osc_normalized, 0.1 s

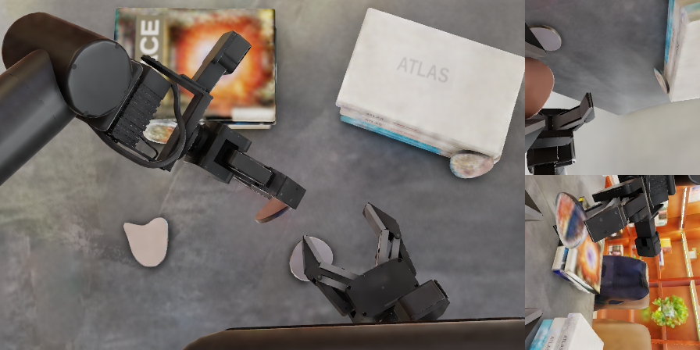R 270 -56 115, 87 45 -19, 44 -89 -10, 81. L 308 8 135, -42 -79 -44, -30 -34 89, 59. Camera 154 38 911, 22 -1 -98, -2 -100 0

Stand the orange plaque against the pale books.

[-0.025, 0.088, 0.040, 0.004, -0.048, 0.097, -0.58, 0.025, 0.031, 0.049, -0.106, 0.117, -0.013, 0.12]
